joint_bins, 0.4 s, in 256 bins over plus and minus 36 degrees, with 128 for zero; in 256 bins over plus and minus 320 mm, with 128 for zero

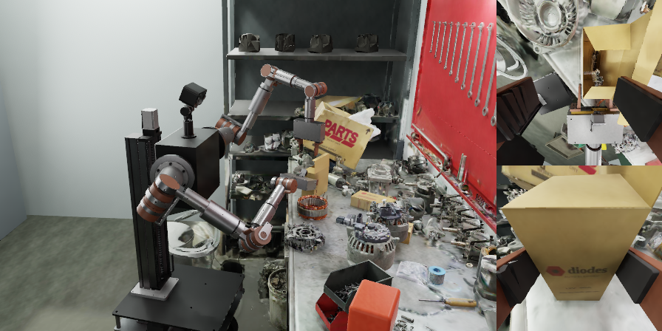R joints -35 91 41 -84 38 42 7, 578 200 87, 38 89 -26, 92 -39 0, 68. L joints -68 71 69 -84 24 -80 84, 560 268 208, 1 2 -100, 92 -40 0, 72. Torso joints 387. Base. Camera 794 -1689 848, -24 91 -34, 97 26 0

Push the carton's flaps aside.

128 128 128 128 128 128 128 220 129 126 128 125 128 132 127 255 128 128 128 128
